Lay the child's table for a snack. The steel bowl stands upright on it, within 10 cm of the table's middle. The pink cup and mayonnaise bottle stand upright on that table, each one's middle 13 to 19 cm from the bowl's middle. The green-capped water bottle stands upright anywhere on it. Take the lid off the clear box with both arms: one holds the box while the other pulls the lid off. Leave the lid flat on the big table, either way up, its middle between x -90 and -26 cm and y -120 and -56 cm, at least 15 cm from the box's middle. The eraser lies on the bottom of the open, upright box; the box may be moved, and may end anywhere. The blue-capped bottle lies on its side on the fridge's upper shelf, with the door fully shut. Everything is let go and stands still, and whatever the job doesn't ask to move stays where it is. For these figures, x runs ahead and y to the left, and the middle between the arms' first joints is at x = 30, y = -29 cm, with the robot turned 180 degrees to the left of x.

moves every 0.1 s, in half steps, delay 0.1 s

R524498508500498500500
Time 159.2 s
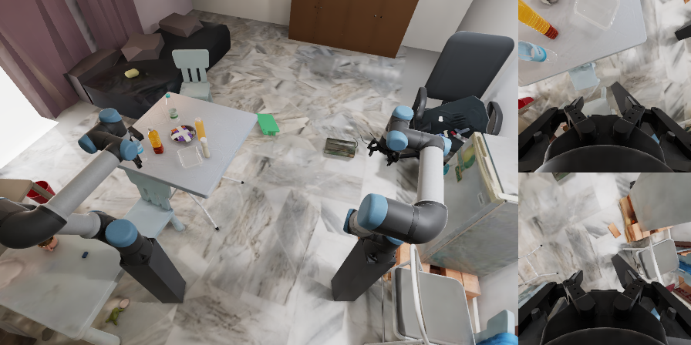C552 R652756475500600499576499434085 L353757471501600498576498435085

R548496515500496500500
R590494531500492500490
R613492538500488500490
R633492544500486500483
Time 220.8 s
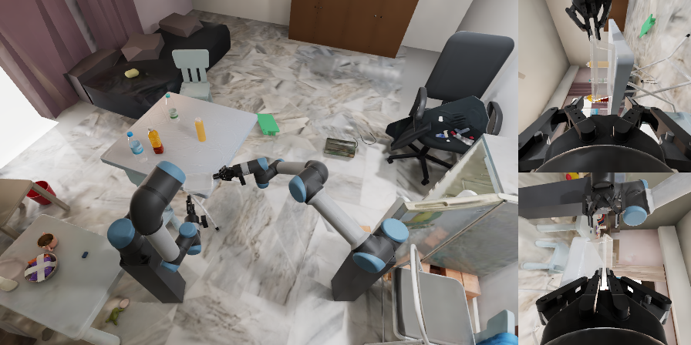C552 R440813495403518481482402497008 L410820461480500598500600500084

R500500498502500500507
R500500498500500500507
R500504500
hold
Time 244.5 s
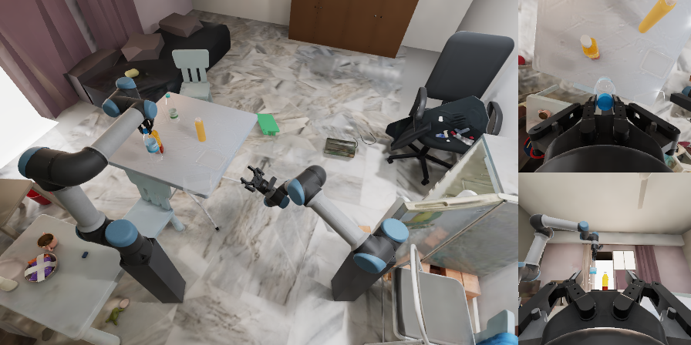C552 R483797492423447536542500591085 L360754521500600499600500491030

L641490444502508500490
L643490446502510500490
L645492452502510500490
L645494454502510498490
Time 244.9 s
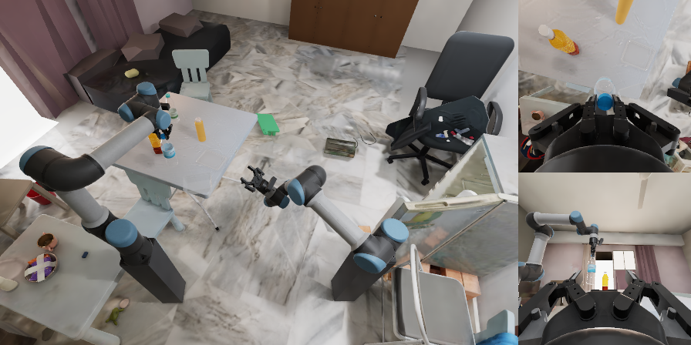C552 R483797492423447536542500591085 L386754511499600499599501485030

L647494460502510498490
L647492464502510498490
L652492472502510500490
L654492476502510500490
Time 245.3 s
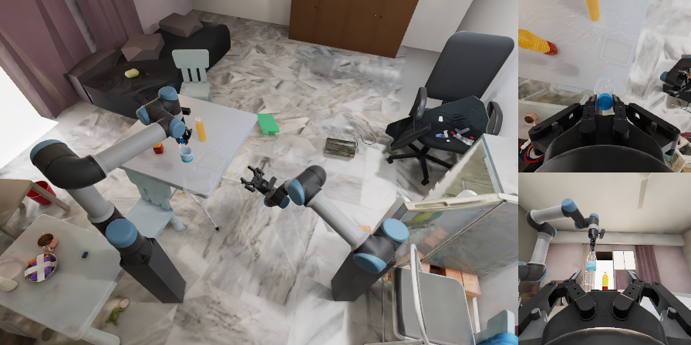C552 R483797492423447536542500591085 L415754503499600499598500479030

L654494482502510500490
L654494484502510498490
L654494488502510498490
L654494488500510498490
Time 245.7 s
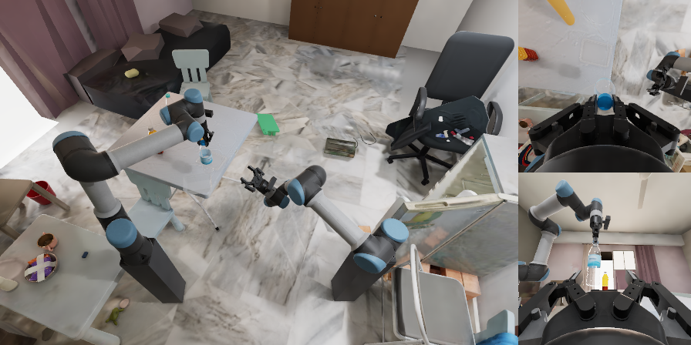C552 R483797492423447536542500591085 L443754501500600500596500473030

L650494490500510500490
L644494490500510500490
L612494490502508500490
L582494493502506498490
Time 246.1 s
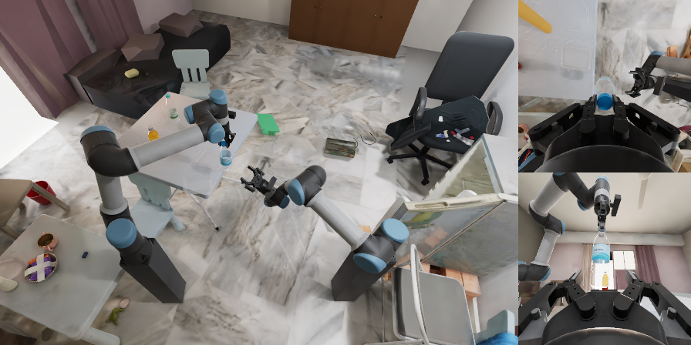C552 R483797492423447536542500591085 L465754499499600499595501468031

L540494495
L520494498
L504494498
L504494498
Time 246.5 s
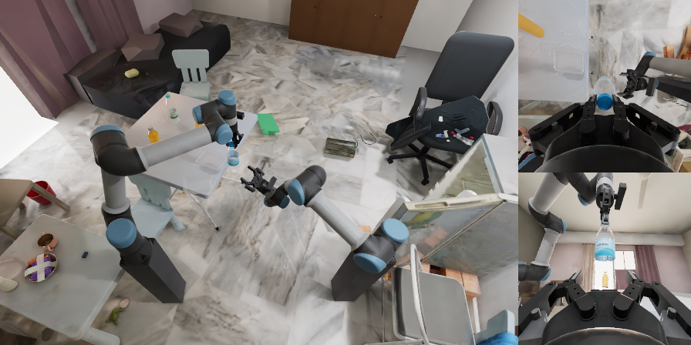C552 R483797492423447536542500591085 L470754499500600500594500467031

L502494498
L502494500
L500496500
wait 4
R482484510
R464468521
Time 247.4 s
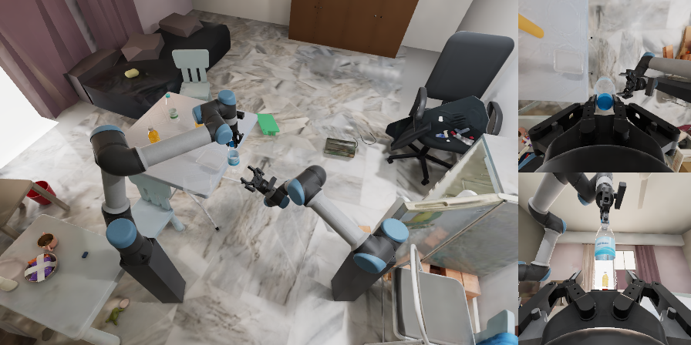C552 R483797493423448536542500591085 L470754499500600500594500467031

R442450529
R436446531
R442454527
R454464523
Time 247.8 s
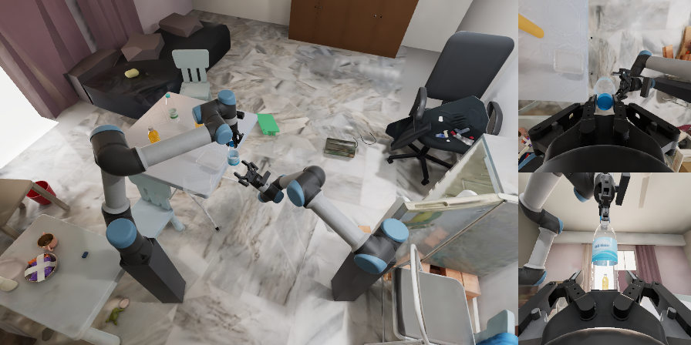C552 R472788498423447536542500591085 L470753499500600500594500467031

R474484512502500500460
R488498506500500500460
R498508500500500500460
R500510502500500500460
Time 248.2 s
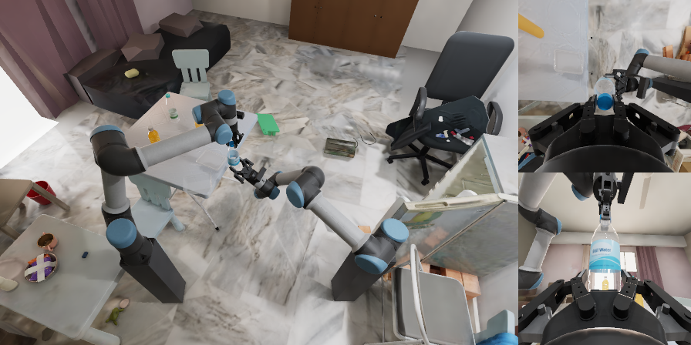C552 R469785499423447535542500591060 L469753499500600500594500467031

R500510502500500500460
R500510500500500498460
R500508500498500498460
R500508502
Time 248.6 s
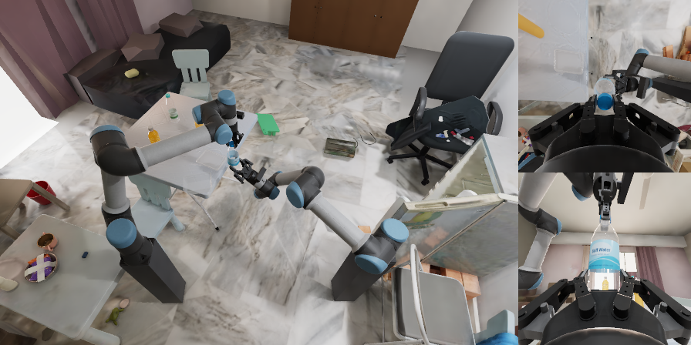C552 R469785499423447535542500591060 L469754499500600500594500467030

R500506502
R500506502
R500506502
R500506502
R500506502
R500506502
R500506502
R500506502
R500506502
R500506502
R500506502
R500506502
R500506502
R500506502
R500506502
R500506502
R500506502 L502498500500500500533
R500506502 L502498500500500500533
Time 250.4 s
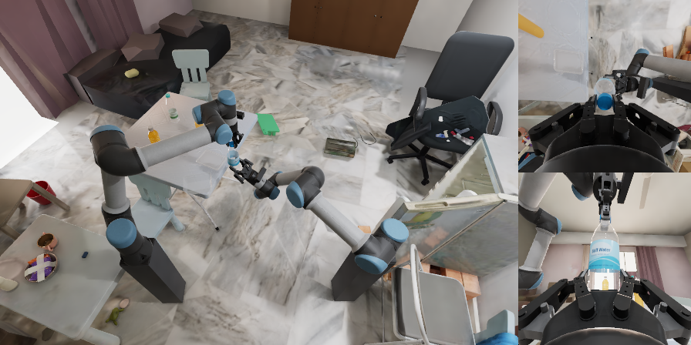C552 R469785499423447535542500591060 L469754499500600500594500467030

R500506502 L500498500500500500533
R500506502 L500502500500500500526
L498504498500500502514
L498504498
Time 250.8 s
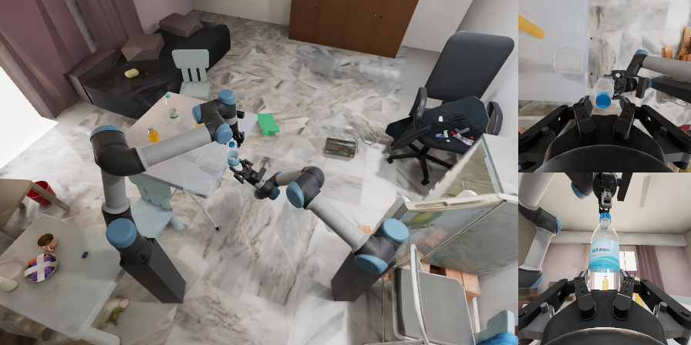C552 R469786499423448535542500591060 L470753499500600500594500467064

L496506498
L498504500
L498504500
hold
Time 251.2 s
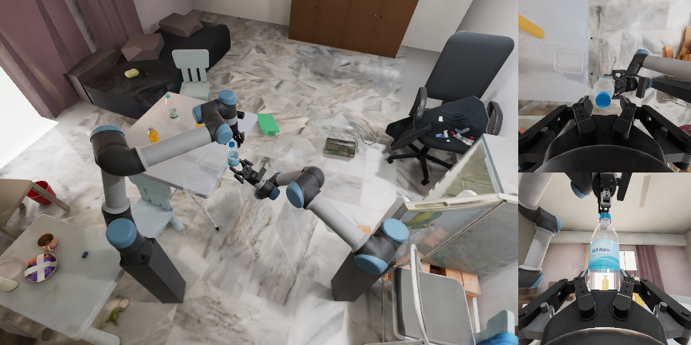C552 R469786500423448535542500591060 L470753499500600500594500467064

L498504500
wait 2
L500478500
L500452500
R522514502496504492490 L500438502
R544528505492508484490 L500442500
R584552509484516472490 L500466500
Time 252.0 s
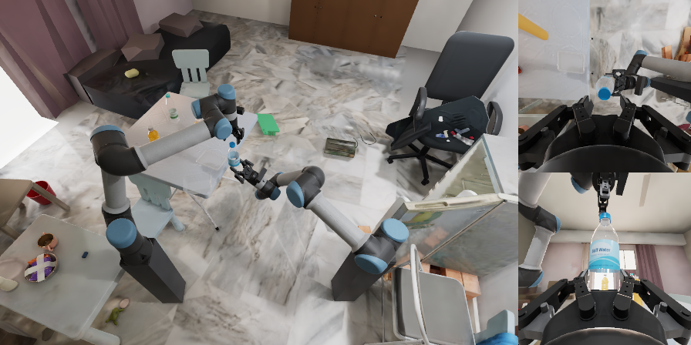C552 R472789500421452539543501590060 L470744498499600500594501467064

R604560512479520464490 L500486502
R628560516471528462490
R634548522469534464490
R644532526462546473490
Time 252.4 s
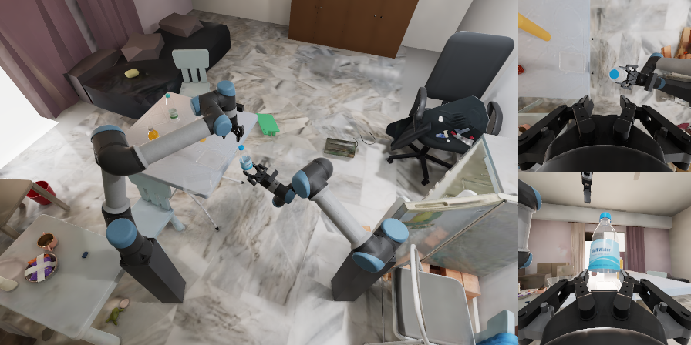C552 R494802503421479557558504581060 L469742498499600500594501467064

R648518528458554477490
R648500528452560485490
R646492528452564487490
R644488528452566489490
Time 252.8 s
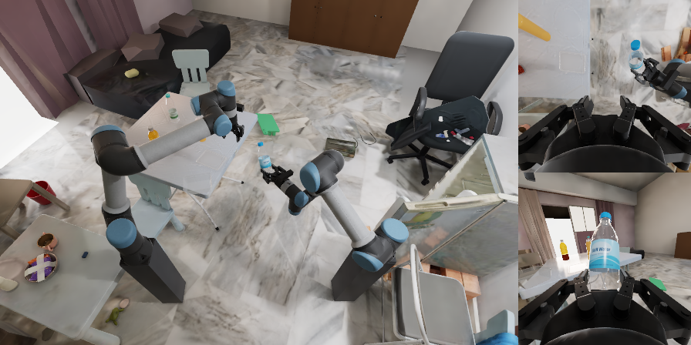C552 R524805509451513586587516547060 L470742499499600500594501467064

R646488526452566489490
R646488524454564491490
R650488522454566491490
R652492522458566491490
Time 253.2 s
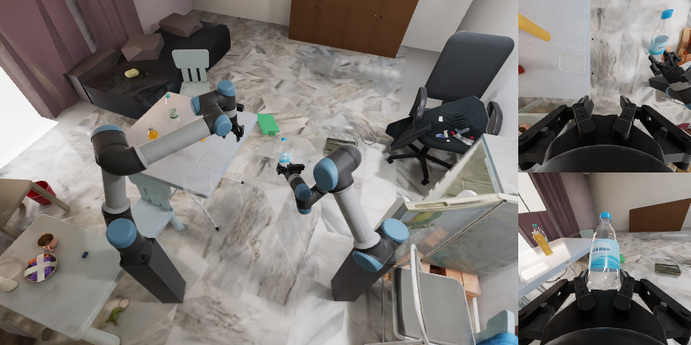C552 R548804513486539591598518508060 L470742499499600500594501467064

R654494520462564493490
R652498520468562494490
R652498518470560494490
R654500516476560494490
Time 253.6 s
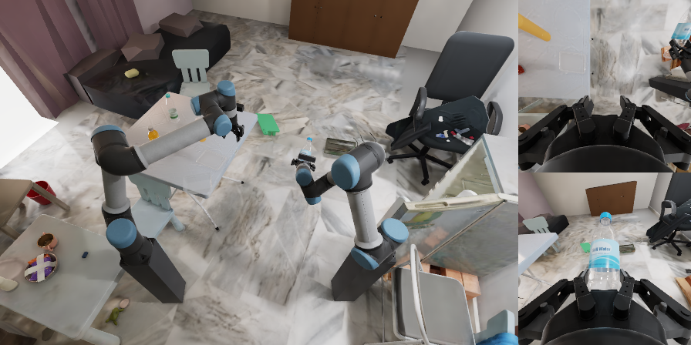C552 R576805517523559578593510465060 L470742499499600500594501467064

R654502514478558494490
R654506512484558496490
R652506512486556496490
R652506512492556496490
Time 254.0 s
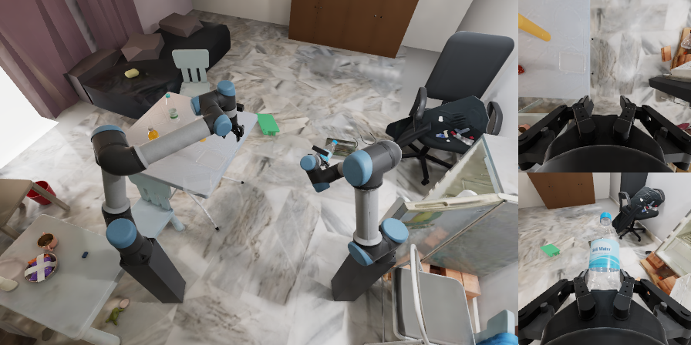C552 R604806519550566556574501433060 L470742499499600500594501467064

R652508512494554494490
R652510510498552494490
R650512510500550494490
R650514508502550494490
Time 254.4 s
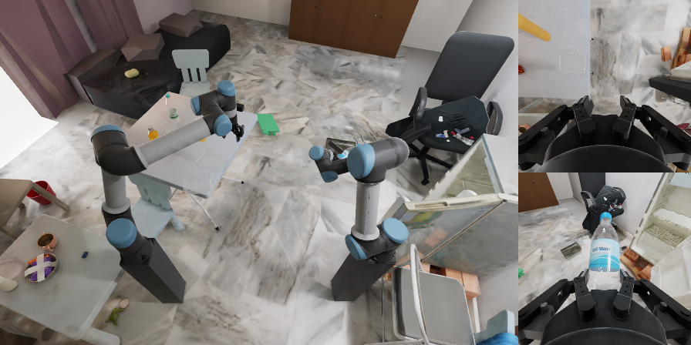C552 R631809521567566535548497412060 L470742499499600500594501467064

R650516508502550492490
R650518506502548492490
R650520506502548494490
R648522502504546494490
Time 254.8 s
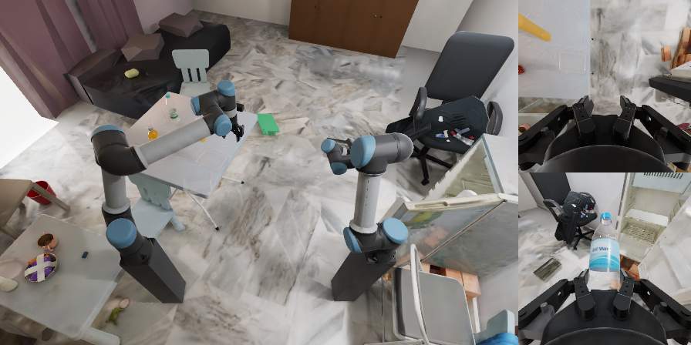C552 R662812523578562510515498401060 L470742499499600500594501467064

R650522500504544494490
R648522496502542494490
R648522494502542496490
R648524490502540496490
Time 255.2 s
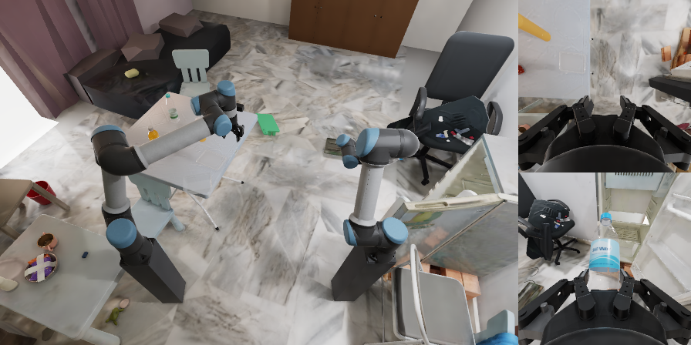C552 R686816523580560492490499400060 L470742499499600500594501467064

R648526486504538498490
R648528482504536498490
R646528480504534498490
R646530478504532500490
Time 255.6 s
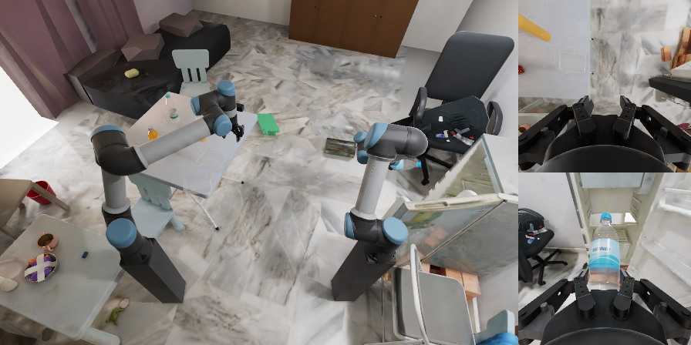C552 R716821519576559474465503406060 L470742499499600500594501467064

R644530474504530500490
R644532470504528502490
R642532468504526502490
R641532466506524502490
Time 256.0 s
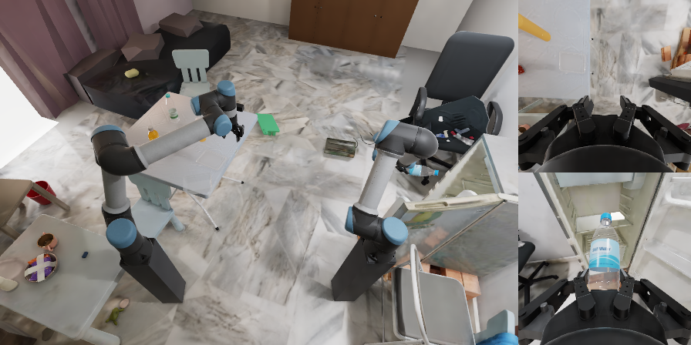C552 R739826515570561464451505413060 L470742499499600500594501467064

R641532466506524502490
R638532468506524502490
R632530470504522502490
R600524476504518502490
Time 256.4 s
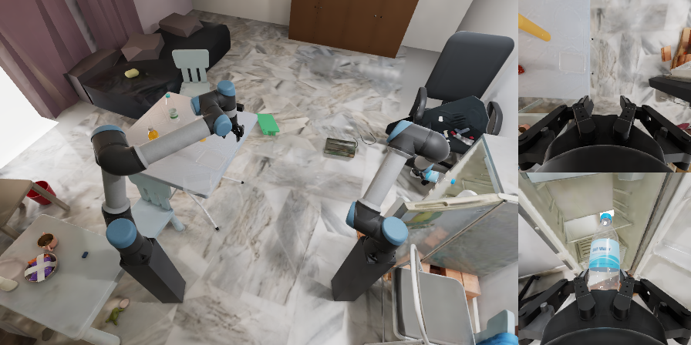C552 R767832509563564455437509423059 L470742499499600500594501467064

R572520481502512502490
R532510490500506502490
R512506494
hold
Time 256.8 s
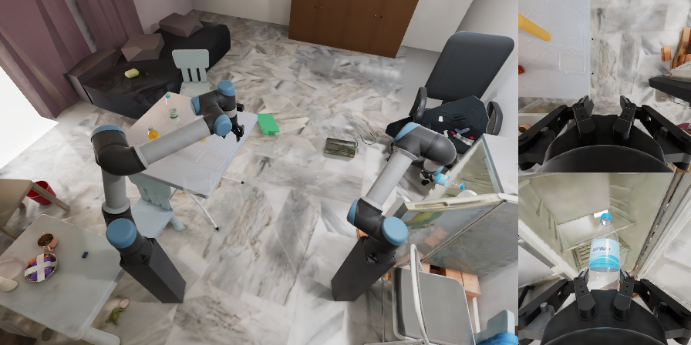C552 R774834507561564453434509426059 L470742499499600500594501467064

hold
hold
R522504492
R544506483502502500490
R578510473504504502490
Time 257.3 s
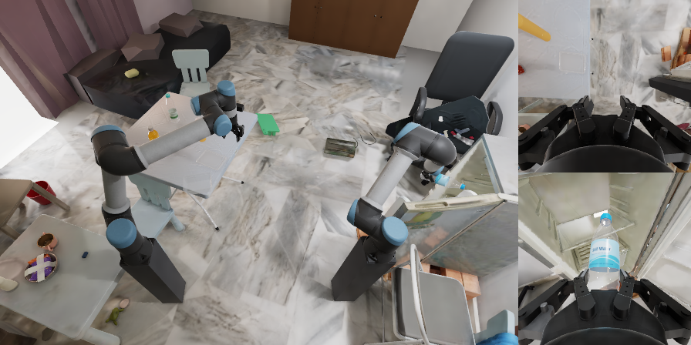C552 R779835505560565453433509426059 L470742499499600500594501467064

R591512467504506504490
R603514462504506506490
R601514460504508504490
R603514462504508504490
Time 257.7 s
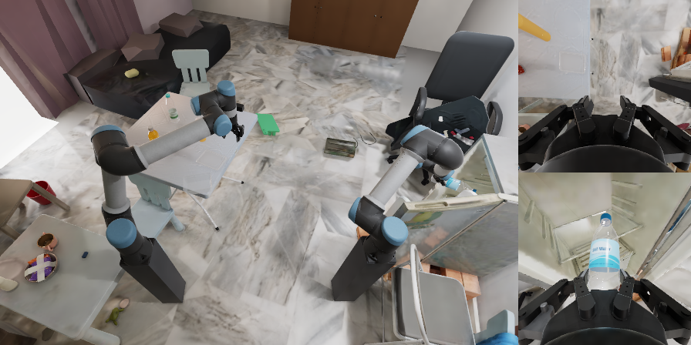C552 R794837499557567453430509429059 L470742499499600500594501467064

R601514462504506504490
R601514462504506504490
R599514462504506504490
R584514469
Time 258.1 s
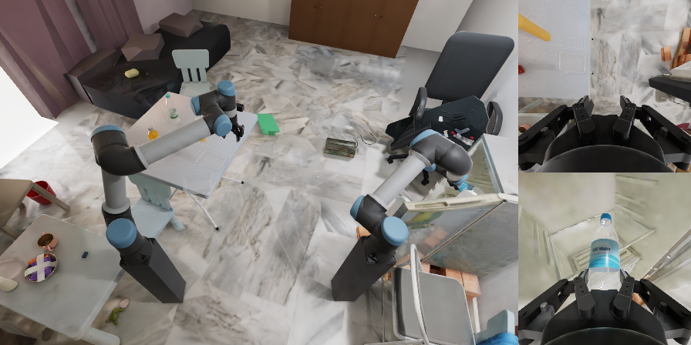C552 R813839492553570452427509432059 L470742499499600500594501467064

R564516475
R544516481
R538514485
R520510492500500502522
